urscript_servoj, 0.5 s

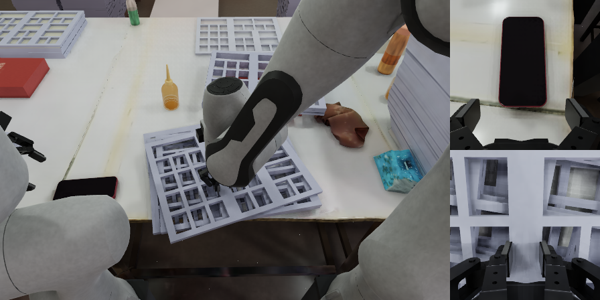R joints 23 8 20 -153 -7 160 -14, 294 16 56, 0 0 -100, 33 -94 0, 27. L joints 15 5 32 -144 -30 123 109, 304 500 106, 5 -50 -87, -100 -9 0, 85. Camera -161 28 714, 66 -2 -75, -2 -100 1
servoj([0.4070, 0.1330, 0.3520, -2.6685, -0.1258, 2.7932, -0.2500]) # right
rq_move(175) # right
servoj([0.2614, 0.0877, 0.5507, -2.5136, -0.5187, 2.1525, 1.9016]) # left
rq_move(0) # left

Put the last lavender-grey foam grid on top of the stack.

servoj([0.4056, -0.0965, 0.3994, -2.6807, 0.0774, 2.5929, -0.3871]) # right
rq_move(231) # right
